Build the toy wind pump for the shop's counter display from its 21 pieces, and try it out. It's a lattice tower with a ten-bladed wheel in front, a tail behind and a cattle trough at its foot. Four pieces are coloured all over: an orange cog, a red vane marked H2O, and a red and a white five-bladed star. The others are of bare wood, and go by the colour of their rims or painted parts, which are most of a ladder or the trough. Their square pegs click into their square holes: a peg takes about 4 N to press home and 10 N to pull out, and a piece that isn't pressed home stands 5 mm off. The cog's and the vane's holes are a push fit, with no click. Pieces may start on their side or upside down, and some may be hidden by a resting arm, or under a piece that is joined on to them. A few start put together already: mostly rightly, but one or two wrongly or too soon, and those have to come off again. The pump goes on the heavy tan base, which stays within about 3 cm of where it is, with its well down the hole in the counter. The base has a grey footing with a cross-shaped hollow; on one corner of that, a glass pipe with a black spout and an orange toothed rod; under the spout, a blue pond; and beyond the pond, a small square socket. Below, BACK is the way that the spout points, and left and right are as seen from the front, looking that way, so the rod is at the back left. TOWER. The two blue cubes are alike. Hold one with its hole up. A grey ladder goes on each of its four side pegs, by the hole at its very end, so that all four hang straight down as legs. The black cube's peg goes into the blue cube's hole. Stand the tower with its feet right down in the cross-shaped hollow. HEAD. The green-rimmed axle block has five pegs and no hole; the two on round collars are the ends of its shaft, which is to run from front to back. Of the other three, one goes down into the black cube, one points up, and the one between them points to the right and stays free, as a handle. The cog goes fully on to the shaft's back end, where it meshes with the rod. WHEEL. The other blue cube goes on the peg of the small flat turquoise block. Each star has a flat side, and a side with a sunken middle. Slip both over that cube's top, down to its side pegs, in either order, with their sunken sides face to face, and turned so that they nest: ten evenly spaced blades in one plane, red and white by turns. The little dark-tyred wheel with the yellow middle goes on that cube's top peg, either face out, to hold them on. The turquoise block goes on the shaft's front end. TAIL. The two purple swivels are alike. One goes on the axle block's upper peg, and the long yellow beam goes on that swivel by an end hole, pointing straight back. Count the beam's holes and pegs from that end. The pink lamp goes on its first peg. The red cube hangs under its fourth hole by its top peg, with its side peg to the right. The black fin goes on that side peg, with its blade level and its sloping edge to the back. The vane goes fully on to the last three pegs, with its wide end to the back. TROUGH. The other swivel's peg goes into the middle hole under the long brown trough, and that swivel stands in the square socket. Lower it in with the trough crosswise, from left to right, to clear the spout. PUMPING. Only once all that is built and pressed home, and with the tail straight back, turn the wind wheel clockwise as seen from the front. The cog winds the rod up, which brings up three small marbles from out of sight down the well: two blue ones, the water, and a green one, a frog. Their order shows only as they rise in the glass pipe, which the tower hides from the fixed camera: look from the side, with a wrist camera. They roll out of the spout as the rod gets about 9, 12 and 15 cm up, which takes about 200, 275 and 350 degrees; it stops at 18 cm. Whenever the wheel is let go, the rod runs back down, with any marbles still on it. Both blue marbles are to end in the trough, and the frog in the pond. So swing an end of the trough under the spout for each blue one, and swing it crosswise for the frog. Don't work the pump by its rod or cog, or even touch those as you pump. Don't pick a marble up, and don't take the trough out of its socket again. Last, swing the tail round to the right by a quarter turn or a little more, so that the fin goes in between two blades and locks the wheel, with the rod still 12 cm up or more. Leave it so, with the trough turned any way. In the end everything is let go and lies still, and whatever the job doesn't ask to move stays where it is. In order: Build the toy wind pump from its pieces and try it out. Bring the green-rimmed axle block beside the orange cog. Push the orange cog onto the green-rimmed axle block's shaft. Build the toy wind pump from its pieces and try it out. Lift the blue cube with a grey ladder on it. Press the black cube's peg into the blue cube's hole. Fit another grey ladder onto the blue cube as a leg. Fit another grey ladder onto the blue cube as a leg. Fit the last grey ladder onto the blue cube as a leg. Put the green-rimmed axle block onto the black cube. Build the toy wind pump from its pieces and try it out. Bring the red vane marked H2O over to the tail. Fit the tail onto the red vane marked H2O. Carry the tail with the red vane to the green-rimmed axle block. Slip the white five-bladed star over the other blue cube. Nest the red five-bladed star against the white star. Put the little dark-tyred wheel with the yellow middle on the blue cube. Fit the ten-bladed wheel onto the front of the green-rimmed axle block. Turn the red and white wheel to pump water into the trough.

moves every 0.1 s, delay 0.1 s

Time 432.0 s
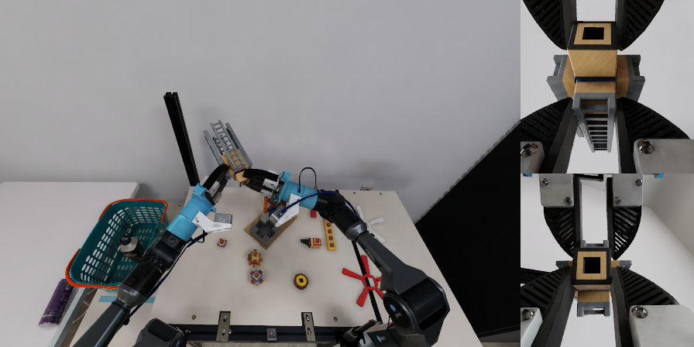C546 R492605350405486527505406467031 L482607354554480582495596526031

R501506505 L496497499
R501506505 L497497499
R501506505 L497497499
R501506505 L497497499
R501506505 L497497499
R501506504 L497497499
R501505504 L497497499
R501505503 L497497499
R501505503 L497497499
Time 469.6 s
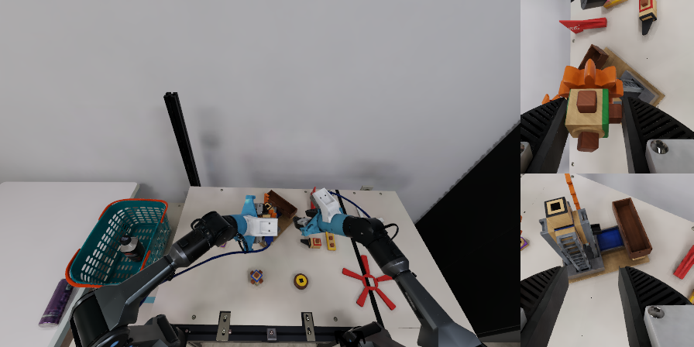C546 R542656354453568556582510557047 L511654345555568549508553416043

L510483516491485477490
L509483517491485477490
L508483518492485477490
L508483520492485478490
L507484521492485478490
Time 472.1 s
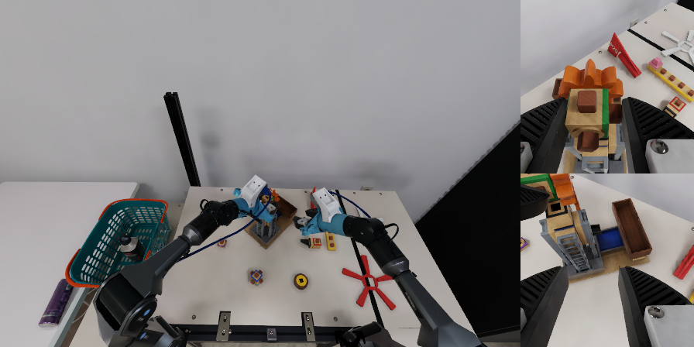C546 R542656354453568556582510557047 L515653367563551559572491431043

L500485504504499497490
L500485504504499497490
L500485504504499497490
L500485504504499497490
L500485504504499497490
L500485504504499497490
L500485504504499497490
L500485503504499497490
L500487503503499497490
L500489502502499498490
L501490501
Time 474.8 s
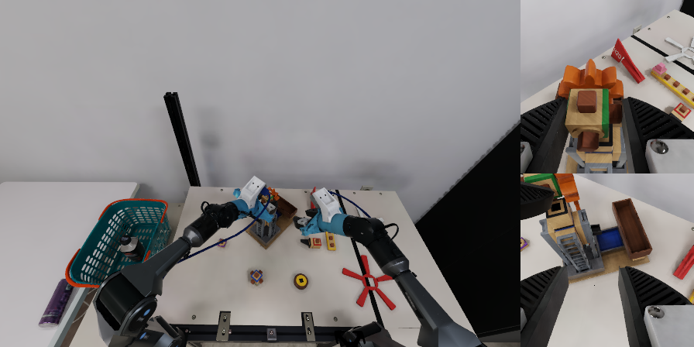C546 R542656354453568556582510557047 L515654368563547562573492432043

L502505497
L502504497
L502502497
L502502497
L502502497
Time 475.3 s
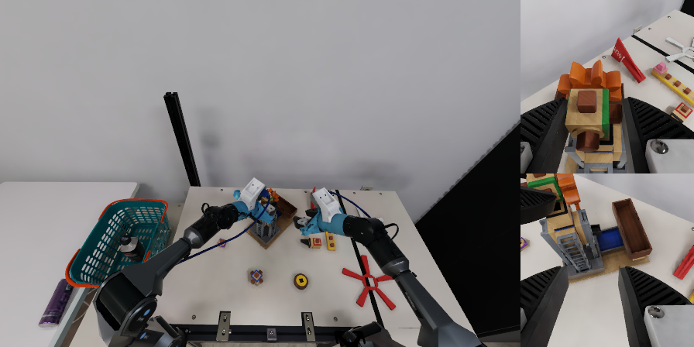C546 R542656354453568556582510557047 L515655368563547562573492432043

L502502497
L502502497
L502501497
L502501497
L502502497
L502502497
L502502497
L502501497
L502501497
L502502497
L502502497
L502501497
L501502497
L502502497
L502502497
L502501497
L502501497
L501501497
L502501497
L502501497
L501501497
L502501497
L502502496
L503502496
L503502496
L502502496
L502501496
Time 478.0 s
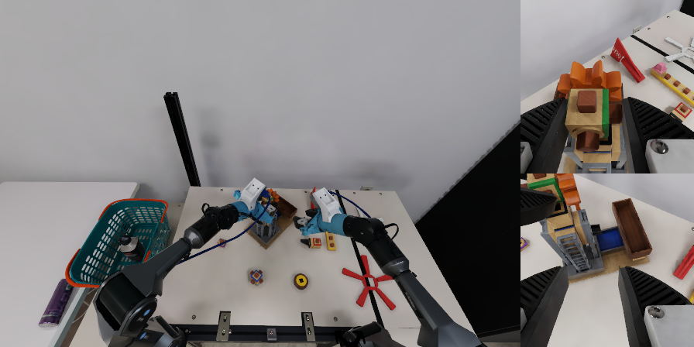C546 R542656354453568556582510557047 L516655368563547562573492432043

L502501497
L502501497
L502501497
L502501497
L502501497
L501501497
L501501497
L501501498
L501501498
L501501498
L501501498
L501501498
L501500498
L501500498
L501501498
L501501498
L501501498
L501500498
L501500498
L500501498
L500500498
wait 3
L501500498
L501501498
L500502499
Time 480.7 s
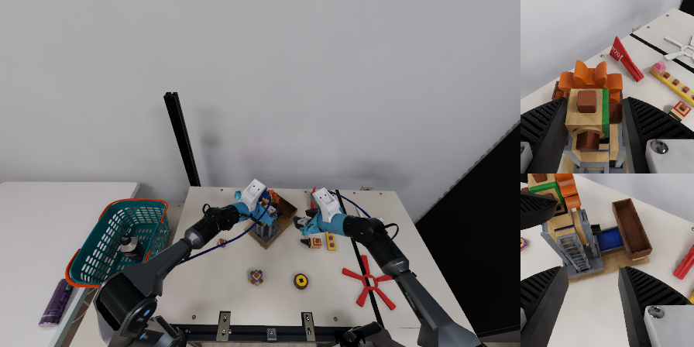C546 R542656354453568556582510557047 L516656367563547562573492432043

L500502499
L500502499
hold
L500502499
L500502499
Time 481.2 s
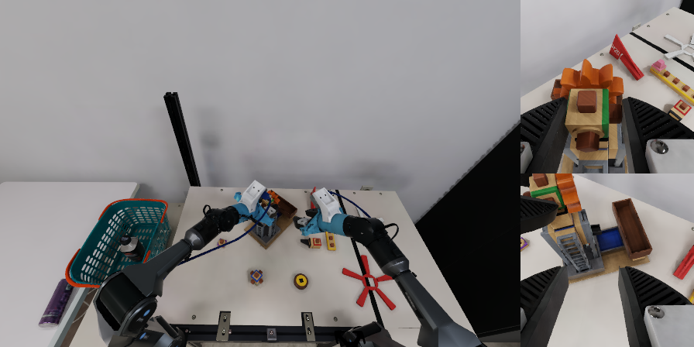C546 R542656354453568556582510557047 L516657367563547562573492432043

L500502499
L500502499
L501502499
L500503499
L500504499
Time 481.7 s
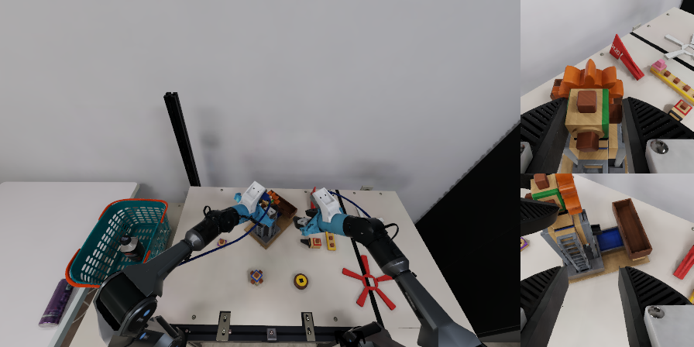C546 R542656354453568556582510557047 L516658367563546562573492432043

L500505499
L500504498
L500504498
L500504498
L500505498
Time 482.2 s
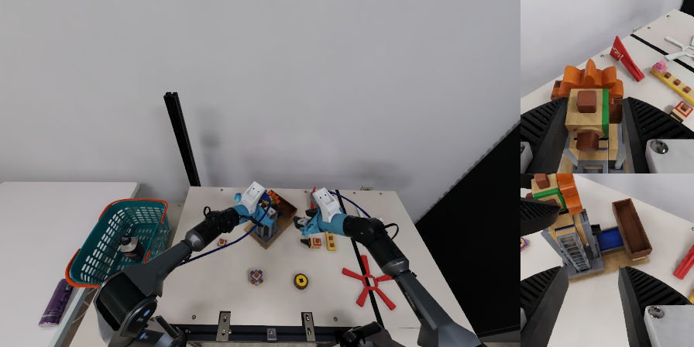C546 R542656354453568556582510557047 L516658367563545563573492432043

L500505498
L500504498
L500504498
L500505498
L500504498
L500505498
L500504498
L500504498
L500504498
L500505498
L500505498
L500504498
L500504498
L500505498
L500505498
L500504498
L500504498
L500505498
L500505498
L500504498
L500504498
L500510496497501501490
L500516495496502503490
L500522494494503504490
L500527492493503505490
L500531491491503505490
L500536490490503505490
L499541488489503506490
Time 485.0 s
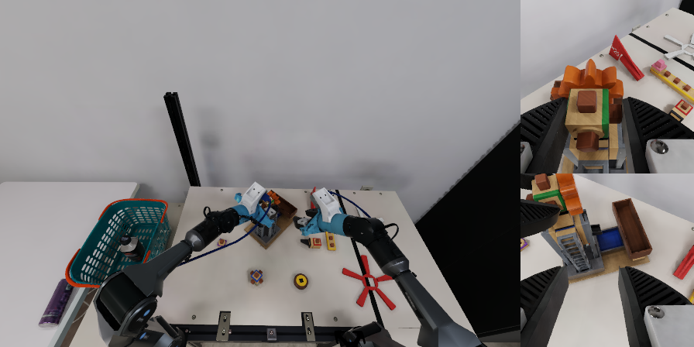C546 R542656354453568556582510557047 L516658367564546562572493431043

L499545486488504506490
L500547485487504507490
L499550484486504508490
L500550483486504508490
L500548484487504508490
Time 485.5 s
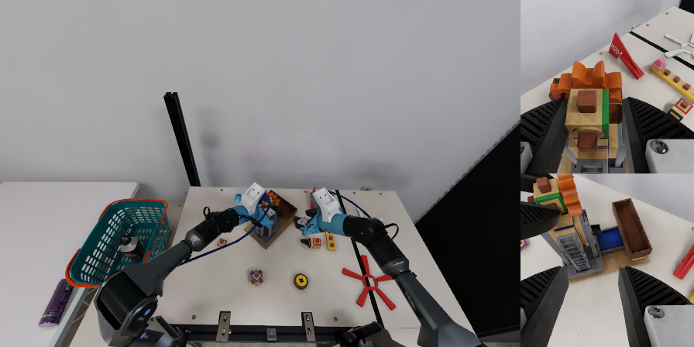C546 R542656354453568556582510557047 L516659367564546562573492432043

L500547485487504508490
L500548485487504508490
L500535489491503506490
L500523493494502504490
L500512497497501502490
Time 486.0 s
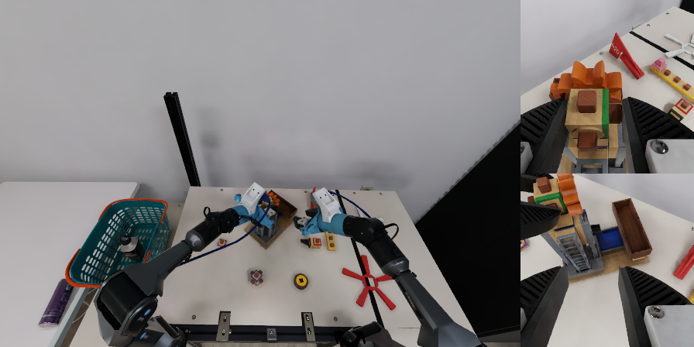C546 R542656354453568556582510557047 L516659367563546562573492432043

L500502499500501500490
L500498500501500500490
L500496501501500499490
L499496501
L499497501
L499497501
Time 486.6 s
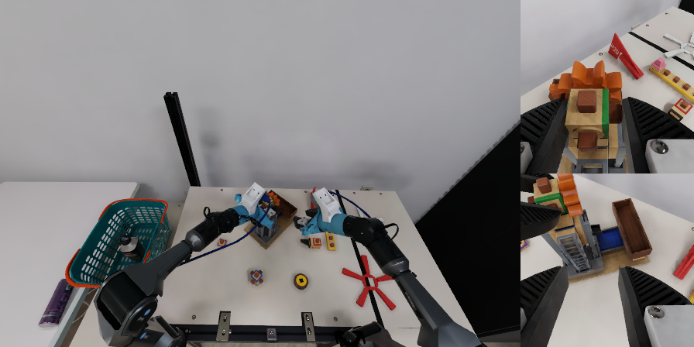C546 R542656354453568556582510557047 L516659367564546562572492431043

L499497501
L499497501
L499497501
L499497501
L499497501
L499497501
L499497501
L499497501
L499497501
L499497501
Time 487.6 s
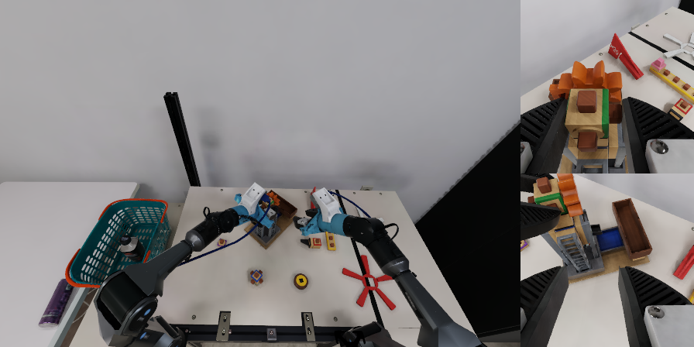C546 R542656354453568556582510557047 L516659367564546562572492431043

L499497501
L500497501
L500497501
L499497501
L499497501
L499497501
L499497501
L499497501
L499497501
L499497501
L500497501
L500497501
L500497501501500500518
L500497501501500500518
L500497501501500500514
L500498500
L500498500
hold
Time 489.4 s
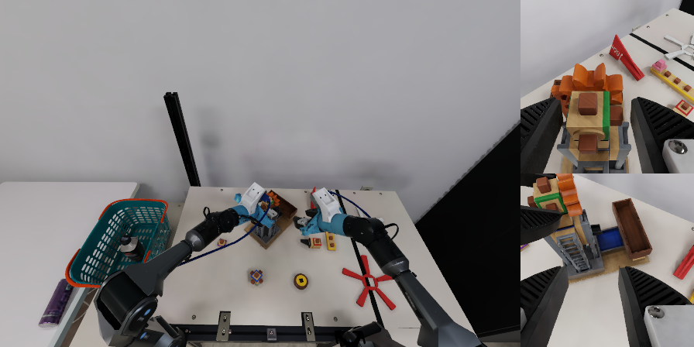C546 R542656354453568556582510557047 L516659367564545562572492431059

hold
L500489500
L500480499
L499471499500500499500
L497466497500500499500
L488467498502496495500
L479469498504492492500
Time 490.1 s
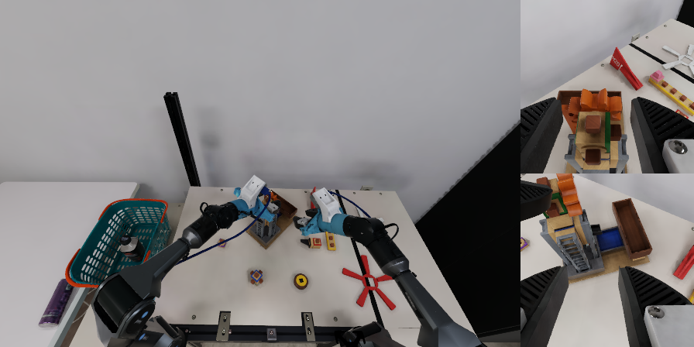C546 R542656354453568556582510557047 L516648368564542564573492432059

L467481499506487489500
L458492499507484487500
L468500500505488491500
L471511499503490493500
L471519497502490495500
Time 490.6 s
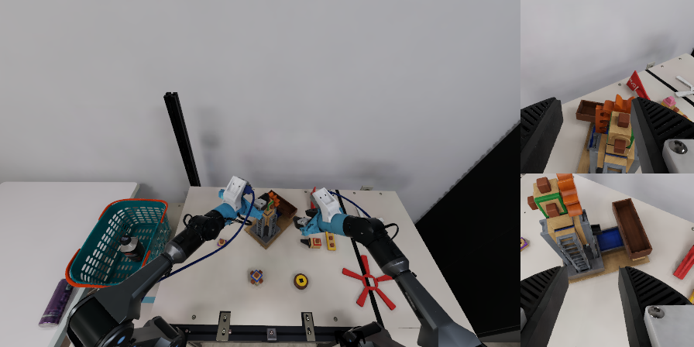C546 R542656354453568556582510557047 L503643367557528577582485445059

L467526495501489496500
L469531495500490497500
L472533494500491498500
L473535493500492500500
L481525494500495501500
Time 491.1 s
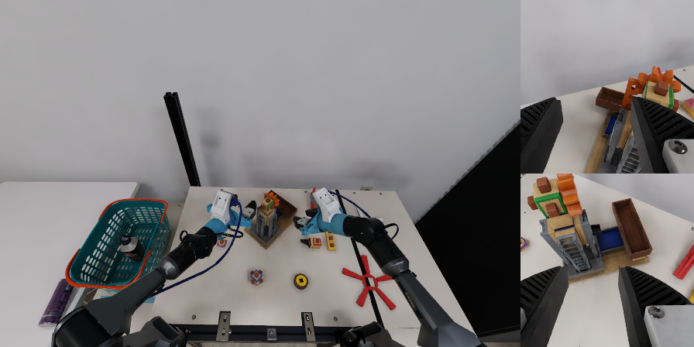C546 R542656354453568556582510557047 L491656365547526585588482457059

L483526493499496501471
L482529492498496502471
L479536490497495503483
L484528492498496502500
L485527491498497503500
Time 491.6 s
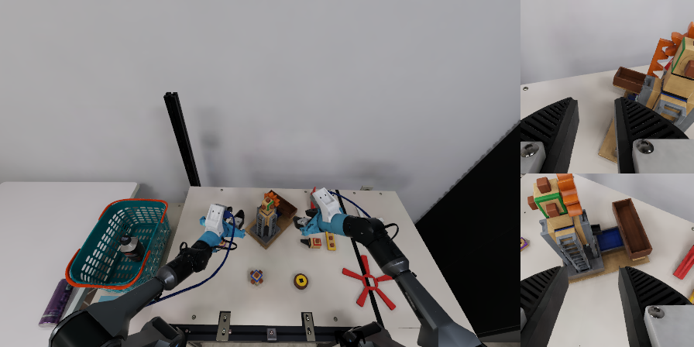C546 R542656354453568556582510557047 L484668362540529587591483463030

L483530489497497503500
L481537487496496504500
L486530489497497503500
L486529488497498503500
L484534486496498504500
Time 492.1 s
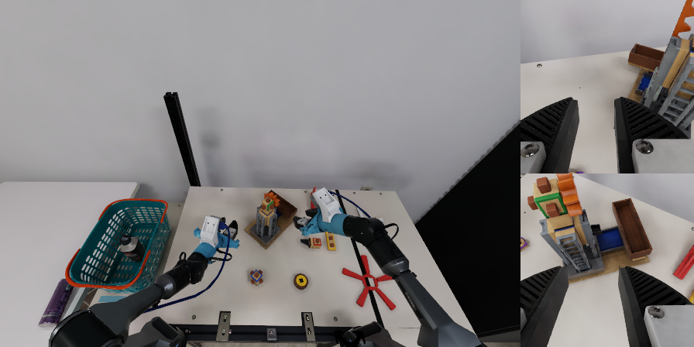C546 R542656354453568556582510557047 L477678358535532588594485468030

L482541482494498505500
L487533486495499504500
L488530486495499504500
L489528486495499504500
L489529485495499504500
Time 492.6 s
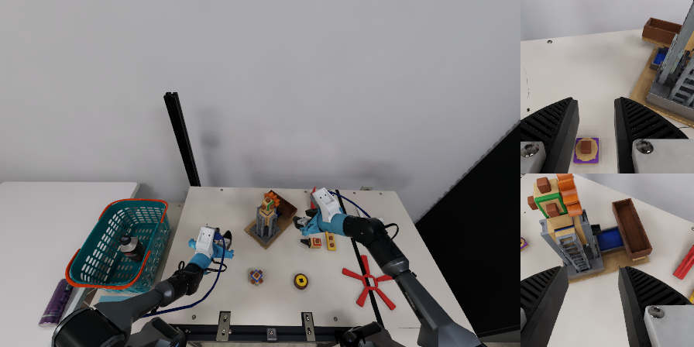C546 R542656354453568556582510557047 L471689353531538587595488471030

L490527486495500504500
L491523488495500503500
L493519490496500502500
L495516491496500502500
L496515491496500502500
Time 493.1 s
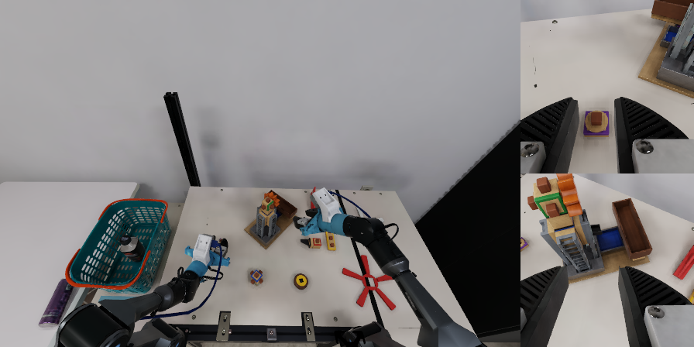C546 R542656354453568556582510557047 L468695349529542586596490473030

L496515492496500502500
L496515492497501502500
L495515491497500502500
L496513492497500502500
L498511494497501502500
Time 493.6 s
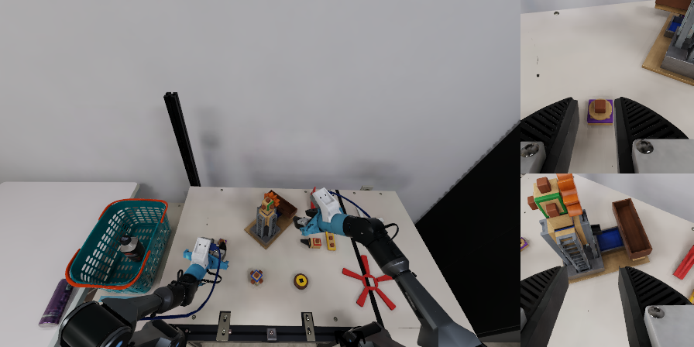C546 R542656354453568556582510557047 L466698347528544586596491473030

L499509496497501501500
L499508496497501501500
L499509496497501501500
L500509495497501501500
L500509495497501501500
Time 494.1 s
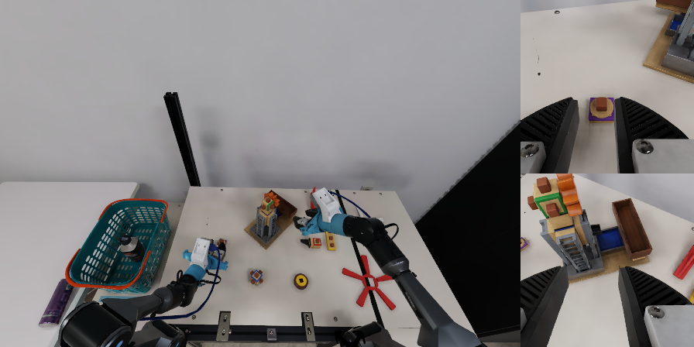C546 R542656354453568556582510557047 L466698347528544585596491473030

L500509495497500501500
L500509495497500501500
L499509496497500501500
L500508496497501502500
L500508496497501502500
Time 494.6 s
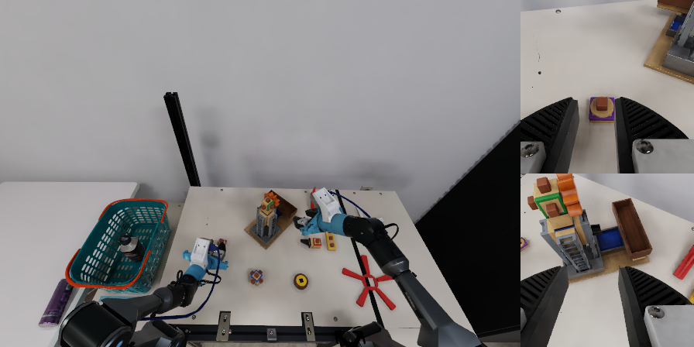C546 R542656354453568556582510557047 L466698347528544586596490474030

L500509496497501502500
L500509496497501501500
L500508496497501501500
L500508496497501501500
L501509495497501501500
L501509495497501501500
L500509496497501501500
L500508496497501501500
L500509496497501501500
L500509495497501501500
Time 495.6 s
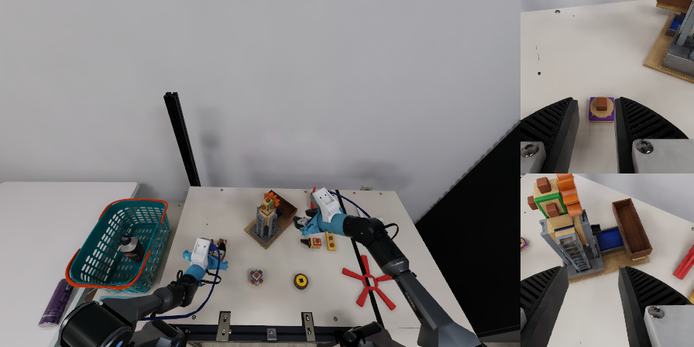C546 R542656354453568556582510557047 L466698347528544585596491473030

L500509496497501501500
L500509496497501501500
L500509495497501501500
L500508496497501501500
L502513502497500502500
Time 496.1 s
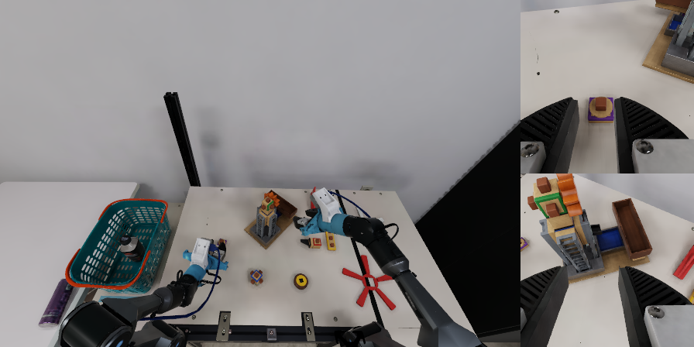C546 R542656354453568556582510557047 L466698347528544585596491473030

L504517508497500502500
L503513508
L505509511
L506508511
L506509511
